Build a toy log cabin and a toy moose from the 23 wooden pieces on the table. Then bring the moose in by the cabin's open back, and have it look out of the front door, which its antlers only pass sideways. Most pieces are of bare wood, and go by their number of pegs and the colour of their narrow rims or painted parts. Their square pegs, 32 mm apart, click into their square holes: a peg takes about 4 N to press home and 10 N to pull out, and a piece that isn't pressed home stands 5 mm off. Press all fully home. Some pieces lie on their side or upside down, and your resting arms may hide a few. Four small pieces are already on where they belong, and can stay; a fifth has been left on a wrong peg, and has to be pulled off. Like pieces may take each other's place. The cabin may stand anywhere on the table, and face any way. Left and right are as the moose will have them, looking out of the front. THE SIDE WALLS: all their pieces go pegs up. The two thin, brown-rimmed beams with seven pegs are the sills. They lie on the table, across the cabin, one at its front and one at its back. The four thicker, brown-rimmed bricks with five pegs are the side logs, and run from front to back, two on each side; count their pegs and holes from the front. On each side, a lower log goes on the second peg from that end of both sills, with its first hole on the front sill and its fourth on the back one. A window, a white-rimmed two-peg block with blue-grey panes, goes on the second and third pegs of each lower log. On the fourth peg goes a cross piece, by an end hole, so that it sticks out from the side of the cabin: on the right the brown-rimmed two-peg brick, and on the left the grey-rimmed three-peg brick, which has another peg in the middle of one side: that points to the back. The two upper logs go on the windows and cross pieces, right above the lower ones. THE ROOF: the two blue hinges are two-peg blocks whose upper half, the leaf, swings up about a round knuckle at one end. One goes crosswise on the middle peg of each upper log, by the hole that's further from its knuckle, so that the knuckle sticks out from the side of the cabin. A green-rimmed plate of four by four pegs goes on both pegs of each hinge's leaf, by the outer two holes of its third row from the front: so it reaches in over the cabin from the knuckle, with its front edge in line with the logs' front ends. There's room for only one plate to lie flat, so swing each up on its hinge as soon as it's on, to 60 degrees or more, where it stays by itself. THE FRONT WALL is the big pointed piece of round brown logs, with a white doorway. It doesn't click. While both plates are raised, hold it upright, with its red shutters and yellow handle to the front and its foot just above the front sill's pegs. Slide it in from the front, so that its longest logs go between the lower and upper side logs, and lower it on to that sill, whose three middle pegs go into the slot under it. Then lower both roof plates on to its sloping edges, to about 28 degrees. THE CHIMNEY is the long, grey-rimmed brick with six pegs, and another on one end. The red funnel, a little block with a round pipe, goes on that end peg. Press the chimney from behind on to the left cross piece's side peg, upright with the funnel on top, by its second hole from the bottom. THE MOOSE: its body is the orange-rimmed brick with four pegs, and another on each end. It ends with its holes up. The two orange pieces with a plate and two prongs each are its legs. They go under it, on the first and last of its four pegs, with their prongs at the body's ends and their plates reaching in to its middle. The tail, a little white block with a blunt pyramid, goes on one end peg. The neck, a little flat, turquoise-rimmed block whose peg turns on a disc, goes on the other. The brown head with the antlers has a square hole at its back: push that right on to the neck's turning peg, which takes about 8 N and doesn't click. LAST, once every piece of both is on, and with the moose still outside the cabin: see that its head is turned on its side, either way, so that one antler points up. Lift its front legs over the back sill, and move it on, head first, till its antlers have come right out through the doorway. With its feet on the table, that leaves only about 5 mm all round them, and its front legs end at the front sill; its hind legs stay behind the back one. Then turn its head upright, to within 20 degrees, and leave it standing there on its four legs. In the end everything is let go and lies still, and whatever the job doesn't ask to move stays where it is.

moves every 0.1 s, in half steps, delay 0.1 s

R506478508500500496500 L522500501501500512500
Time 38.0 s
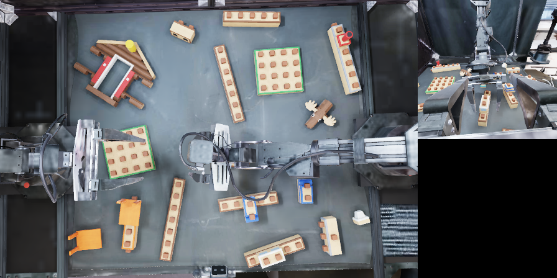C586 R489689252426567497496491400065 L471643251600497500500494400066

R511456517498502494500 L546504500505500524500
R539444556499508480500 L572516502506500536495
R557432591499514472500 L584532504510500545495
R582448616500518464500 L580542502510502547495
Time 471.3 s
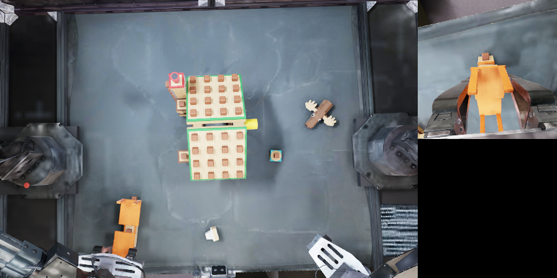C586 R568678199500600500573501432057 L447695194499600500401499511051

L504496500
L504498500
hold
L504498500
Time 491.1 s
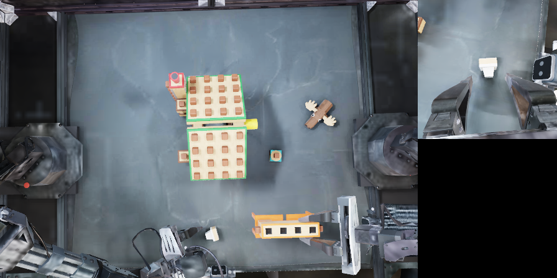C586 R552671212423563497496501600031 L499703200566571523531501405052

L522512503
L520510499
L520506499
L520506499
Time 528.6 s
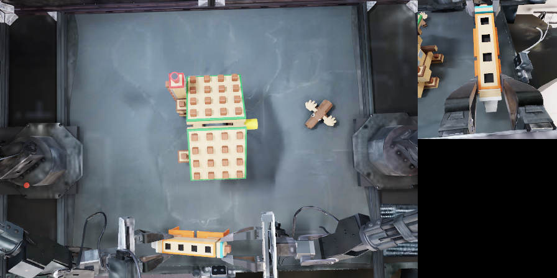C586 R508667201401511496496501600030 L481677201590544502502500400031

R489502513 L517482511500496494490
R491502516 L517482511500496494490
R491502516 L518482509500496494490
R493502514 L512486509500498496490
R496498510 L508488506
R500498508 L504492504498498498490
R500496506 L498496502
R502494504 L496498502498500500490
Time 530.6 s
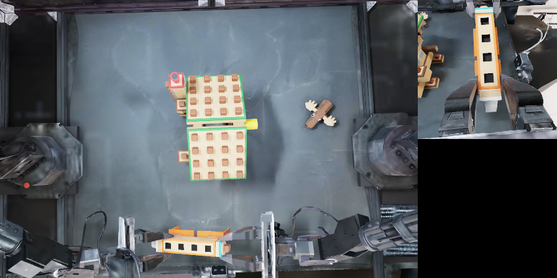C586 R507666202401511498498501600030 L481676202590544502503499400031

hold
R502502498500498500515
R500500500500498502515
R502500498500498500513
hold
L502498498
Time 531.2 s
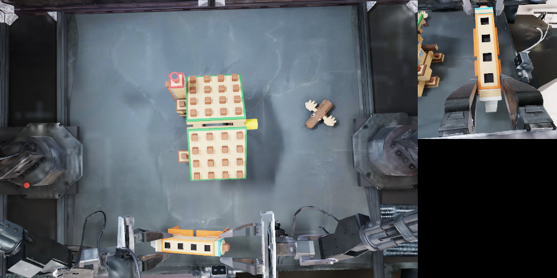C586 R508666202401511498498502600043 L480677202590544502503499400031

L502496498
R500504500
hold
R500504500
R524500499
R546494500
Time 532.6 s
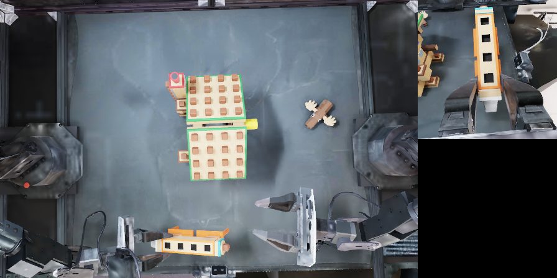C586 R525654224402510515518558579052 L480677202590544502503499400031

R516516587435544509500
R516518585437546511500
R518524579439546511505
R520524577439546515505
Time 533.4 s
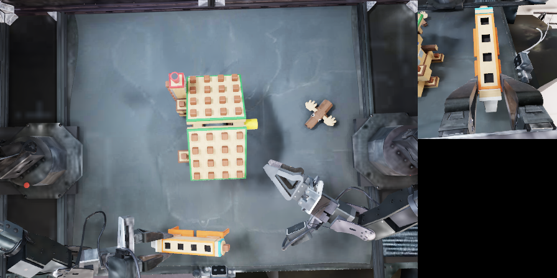C586 R533661251419521555525597500060 L481676202590544502503499400031

R527538555451554526505
R529540554453554528505
R532538550454556530500
R534540546456558530500
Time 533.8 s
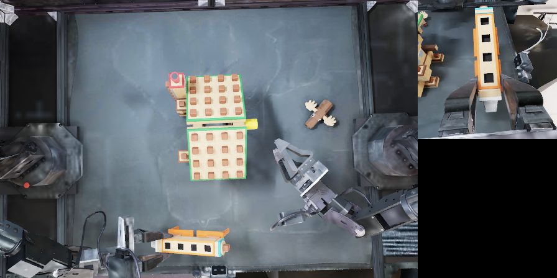C586 R539666261436528571503594466064 L481676202590544502503499400031

R534540542460560532500
R536542538462562534500
R536542534468562534500
R540542532470562535500
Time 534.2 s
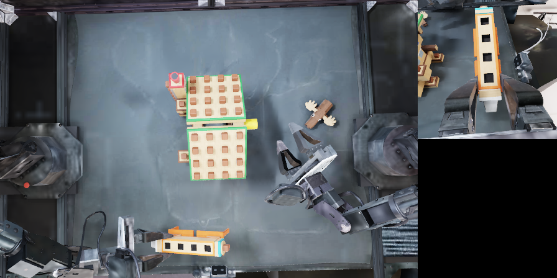C586 R546673268457535583467580449064 L481676202590544502503499400031

R541540526476564537500
R541540522478566539500
R541538518484568539500
R541538516486568537500
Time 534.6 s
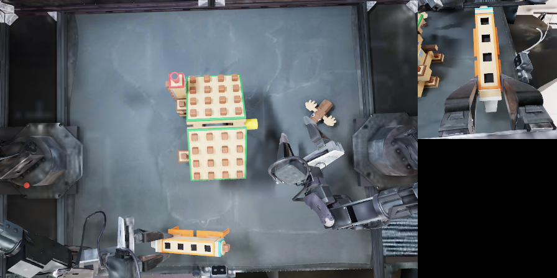C586 R554679272482541590431560459064 L481676202590544502503499400031

R542538510492568538500
R542536506496568538500
R540536502500570536500
R538536500504570534500
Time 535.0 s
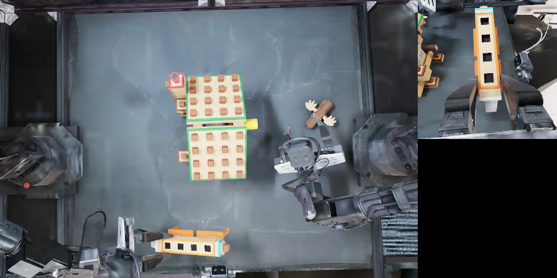C586 R562685273509544589408538490064 L481676202590544502503499400031

R536538494510570533500
R535538488514570531500
R529540483519570527500
R523540481521568525500
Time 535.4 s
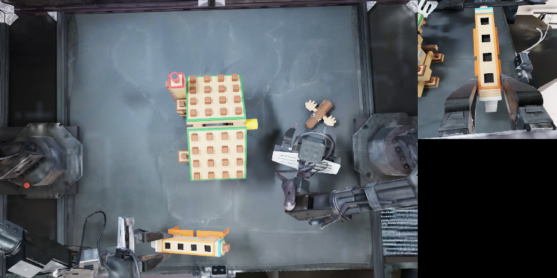C586 R568691272536543583407516533064 L481676202590544502503499400031

R509548480521560519500
R497554480519554513500
R491554488514536507500
R488550495508522502500
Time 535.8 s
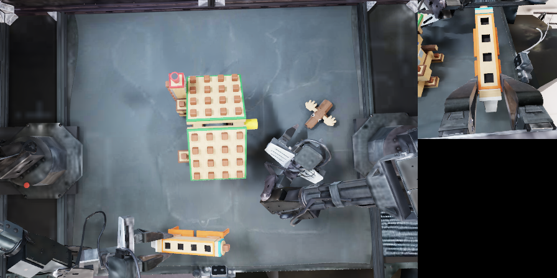C586 R568699268556539573421501561064 L481676202590544502503499400031

R500538506504512500500
R509526516502506498500
R511516515
R511510511
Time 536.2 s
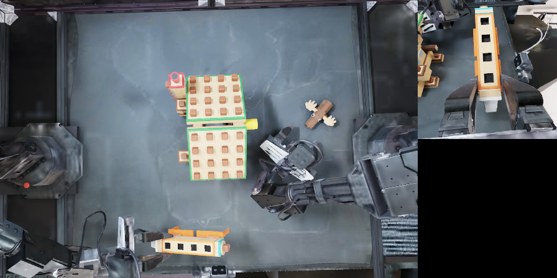C586 R567703269559539571423500564064 L481676202590544502503499400031

R510506504
R510506504
R508504504
R506504502
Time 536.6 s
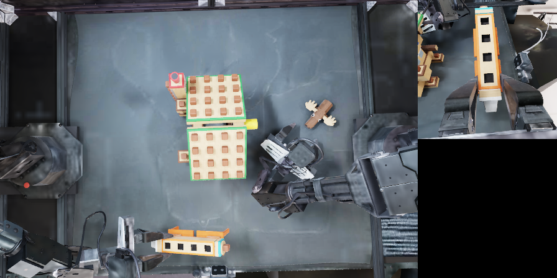C586 R568704270559538571423500564064 L481676202590544502503499400031

R504502502
R504500502
hold
hold
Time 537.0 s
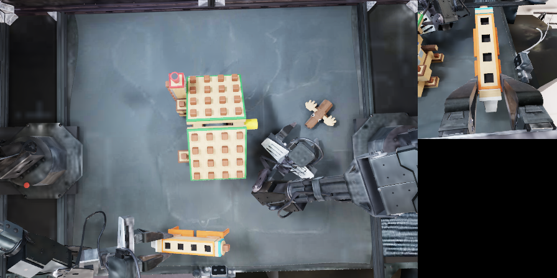C586 R568704270560538571424500565064 L481676202590544502503499400031

hold
R507504510500502500500
R515506517
R515506521500504500500
R509504512
R507504510
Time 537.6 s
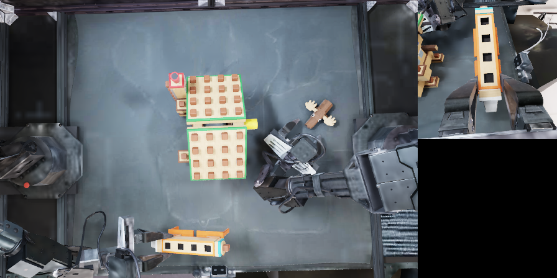C586 R571705273562537569425501566064 L481676202590544502503499400031

R507504510
R507506512
R507506512
R507504510
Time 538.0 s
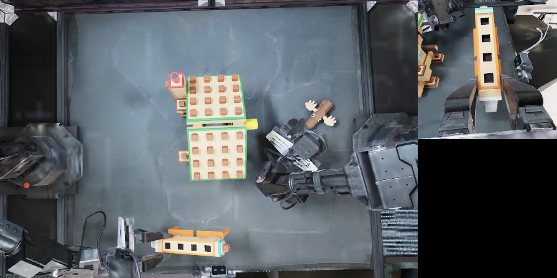C586 R572706275562537569425501566064 L481676202590544502503499400031

R504504506
R500504502498498502500
hold
hold
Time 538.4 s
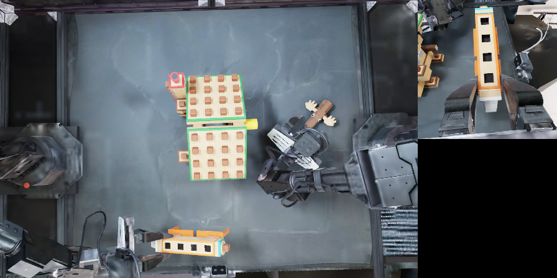C586 R573707276561537570425501566064 L481676202590544502503499400031

hold
hold
R500500500500498502460
R498500500500498502460
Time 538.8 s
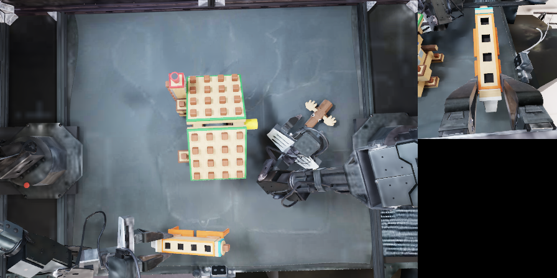C586 R573707276561538570425501566051 L481676202590544502503499400031

R498498498500500502460
R498498500500500502468
R498498498500500502480
R500498498500500502480
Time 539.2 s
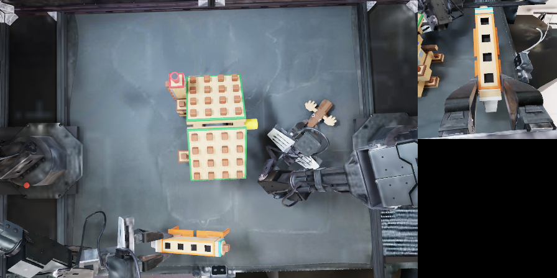C586 R573707276561538570424501566020 L481676202590544502503499400031

R500498498500500500480
hold
hold
R500476500
R498452500
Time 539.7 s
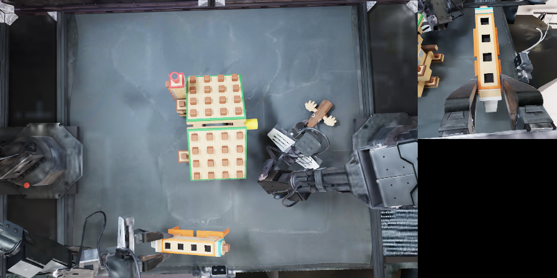C586 R573706276561538570425500566020 L481676202590544502503499400031

R528436505494486494490
R557432513487474485490
R552442511479454477490
R532454506475442471490
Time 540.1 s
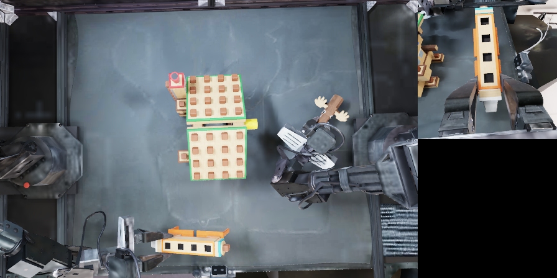C586 R580695277554540574417510555020 L481676202590544502503499400031

R506464500476436469490
R492468498480434467490
R480470493484432465490
R471472487488432465490
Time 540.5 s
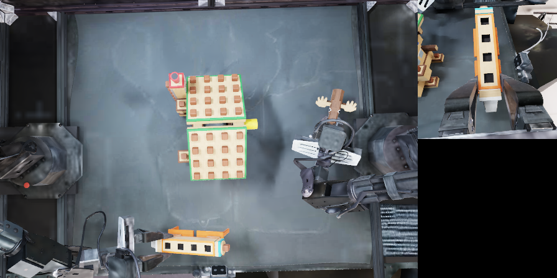C586 R580688277530543585407533516020 L481676202590544502503499400031

R465472480492432466490
R461472478494430466490
R455470470498430466490
R454470466502430466490
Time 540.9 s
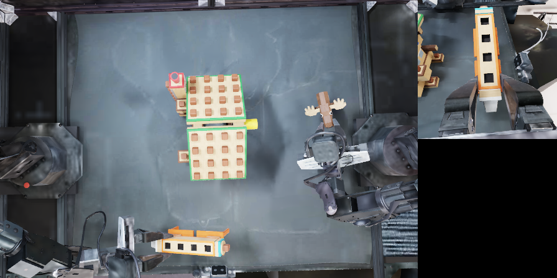C586 R574682274503545589418552476020 L481676202590544502503499400031

R450470459506430466490
R448468455510430466490
R449468447514432467490
R447466439516432469490
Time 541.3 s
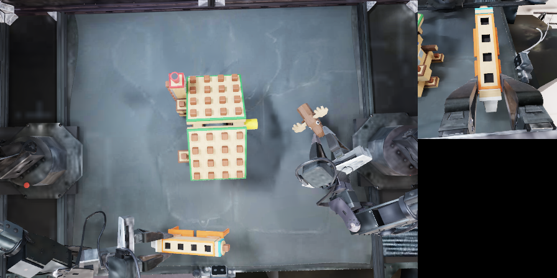C586 R566676267475544586447569450020 L481676202590544502503499400031

R445464431519432471490
R444462423521430473490
R444460413523430475490
R445458405525430477490
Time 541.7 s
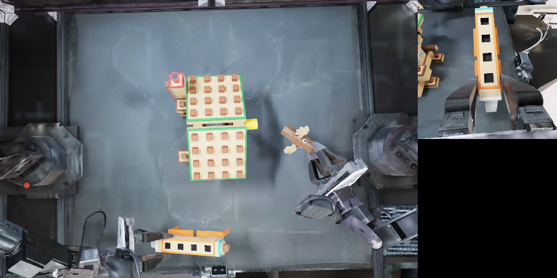C586 R558670256449541576485583446020 L481676202590544502503499400031

R447456395527432481490
R450454387529432483490
R452454377533434486490
R453452367537434486490
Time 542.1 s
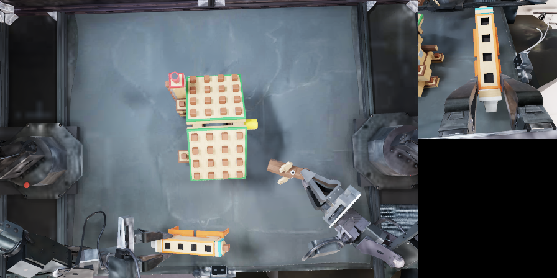C586 R550663239427537558517591463020 L481676202590544502503499400031

R453456355539438490490
R452462347538442492490
R453472361530458496490
R452482379522470499490
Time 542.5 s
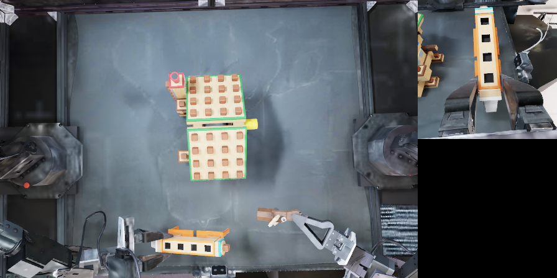C586 R543656216413532539531595492020 L481676202590544502503499400031

R452496413512484501490
R451504439506494502490
R454508464
R455510480
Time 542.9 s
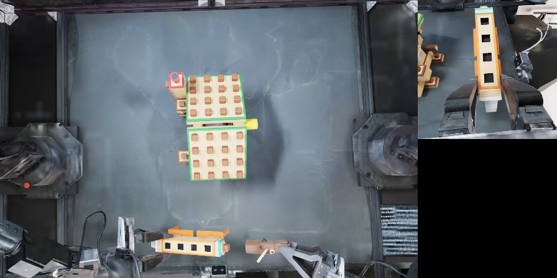C586 R537656206411530535531595499020 L481676202590544502503499400031

R467506488
R479504489
R487500487
R489500489
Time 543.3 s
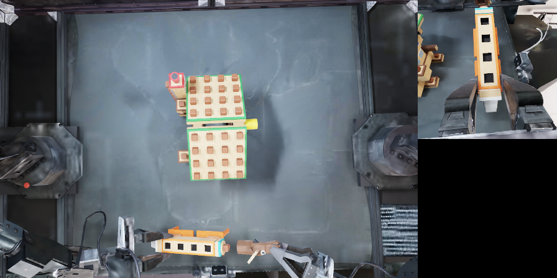C586 R534657206411530535531595499020 L481676202590544502503499400031

R491500490
R491498490
R492498492
R494500496
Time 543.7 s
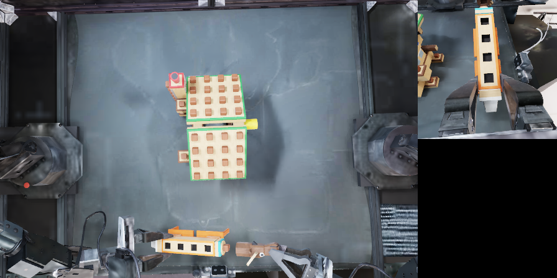C586 R533657204411529535531595499020 L481676202590544502503499400031

R496500498
hold
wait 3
R496502500502500502490
R492504502506502506490
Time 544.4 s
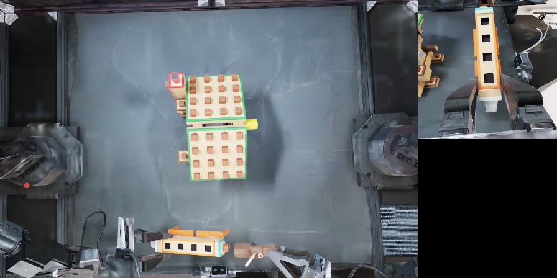C586 R532657204411529535530595500020 L481676202590544502503499400031

R490506501504504506490
R492504502
R492502502
R492502502
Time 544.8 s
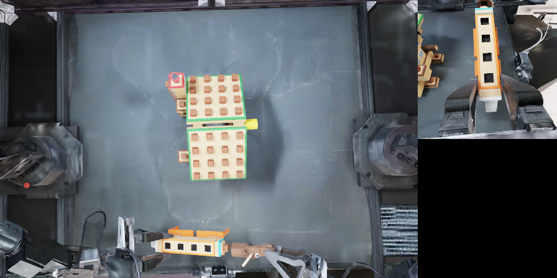C586 R531658204410526536528596502020 L481676202590544502503499400031

R494502502
hold
hold
hold
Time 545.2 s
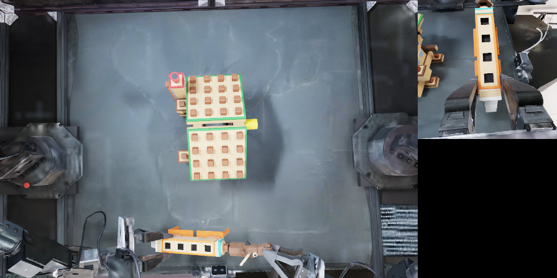C586 R530658204410526537528596502020 L481676202590544502503499400031

hold
R498500500
R494500500
R492502500
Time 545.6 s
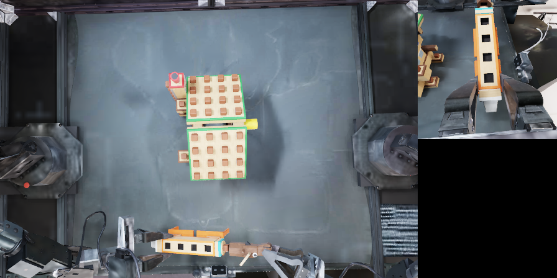C586 R530658204410526536528596501020 L481676202590544502503499400031

R490502499
R490504499
R492502500
R496500500
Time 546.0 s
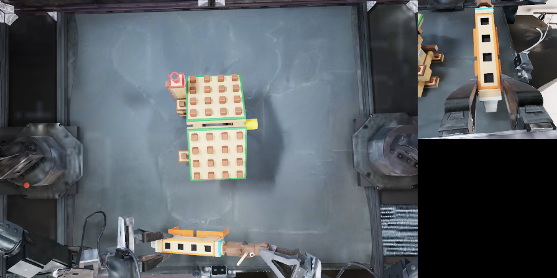C586 R528659204411526537528596501020 L480676202590544502503499400031

hold
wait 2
R492502502 L506496502500498498490
R486502501 L514490505
R482506505 L518486507502498496490
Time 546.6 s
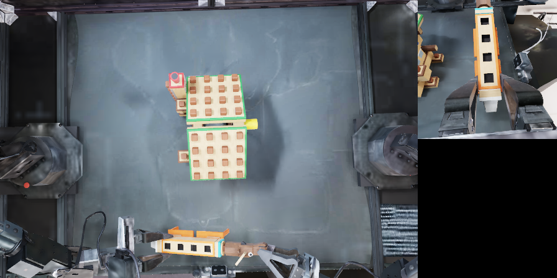C586 R528659204410526536528596501020 L480676202590544502503499400031

R478506509 L524480509502496494490
R479504511 L523482511502496494490
R486502509 L521484513500496494490
R486502509 L521484513500496494490
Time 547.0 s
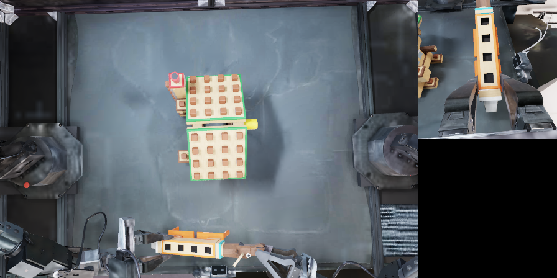C586 R527660204410526536528596501020 L481676201590544502502499400031

R486502509 L519482511500496494490
R485502511 L521480513500496494490
R489500511 L515484511500496494490
R494500510 L511490511502496496490
R498496508 L508492506500498498490
R498496508 L508494506
R500496506 L502496506
R504496504 L500498502
R506496504 L498502504
R504498502
R504496502 L500502504
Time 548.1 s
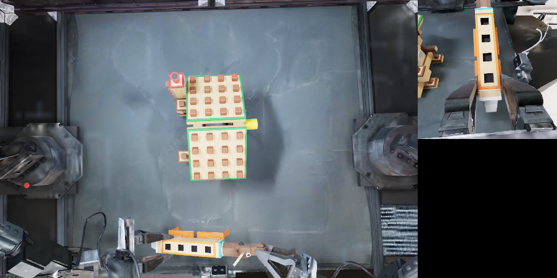C586 R527659204410525536528596501020 L481676201590544502503499400031

R504496502
R504498502
R504498502
hold
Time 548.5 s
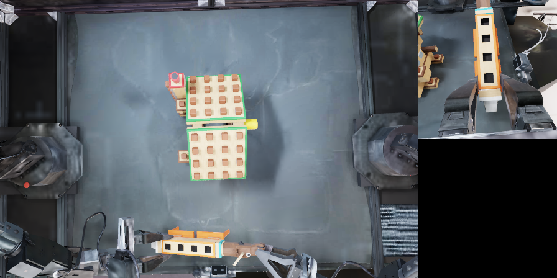C586 R527659204410525536528596501020 L481676202590543502503499400031

hold
hold
L498504500
hold
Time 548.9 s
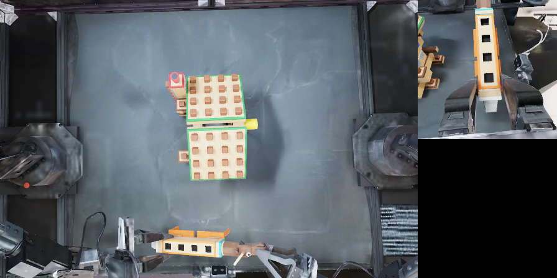C586 R527659204411526537528596501020 L481676202590543503503499400031

L498504500
hold
L498504500
hold
R500500500502498500514
R500498498502498500514
R500498500500500500512
hold
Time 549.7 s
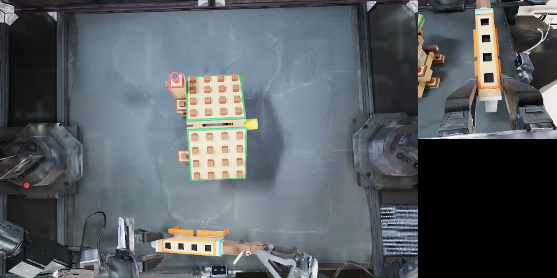C586 R527659204411526537528596501033 L481677202590544503503499400031

hold
L500496498
hold
L500496498
hold
R520496491
R543490482
R566490505497494488500
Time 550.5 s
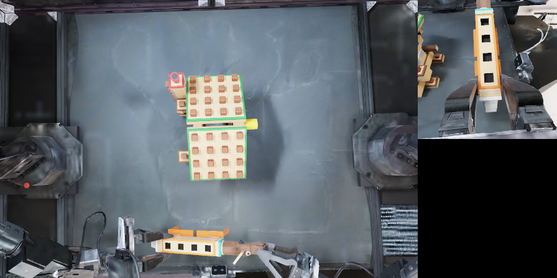C586 R530658204411526537528596501033 L481677202590544503503499400031

R576492536491492476500
R567536567484492453505 L486468503500508508490
R558578577479492435505 L472442507501514516490
R555604567472490428505 L471402529501512512490
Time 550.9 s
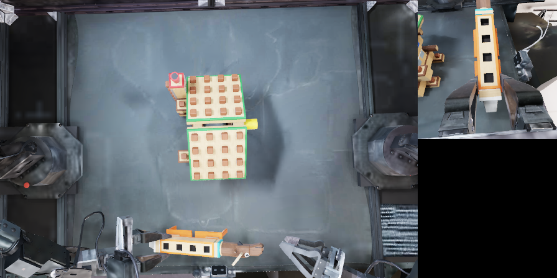C586 R542662211418549529551586498037 L478673202588548499498502400031

R557608559465492430500 L476380547498506508490
R560598535453490438500 L484374577500494506490
R561584517443492445500 L485382595502486506490
R548556506432498461500 L478396611505480510490
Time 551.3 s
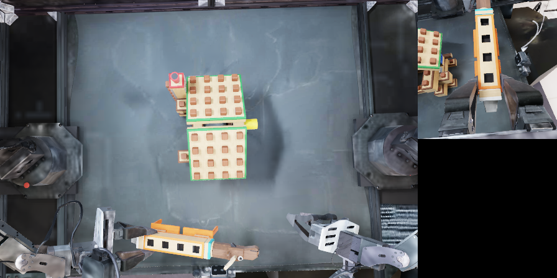C586 R552678219442581507580558485039 L473653213586552500496506400031

R534534500425504474500 L472408621507476516490
R509506510422518492505 L456426624509476526490
R491488522424528504505 L444436625508476532490
R474474545431542515500 L424446614506482540490
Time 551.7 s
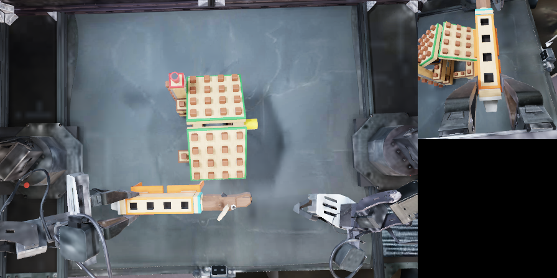C586 R556679221448581473583540462043 L466640235576563516508516402031

R465470566439552519500 L409454604502488546490
R462472588447558521500 L391458587495496552490
R463476604453562522500 L382460574489500554490
R470484621459568522500 L381470554480508549490
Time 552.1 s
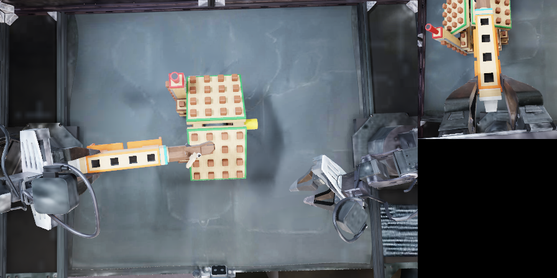C586 R550673235429562468562535430043 L446633253551584520505520402031

R475490629461572520500 L384480540474514541490
R483506635463572514500 L430532535471508523490
R489520642463572510500 L472582531472498507490
R485544629460564504500 L513610529480492499490
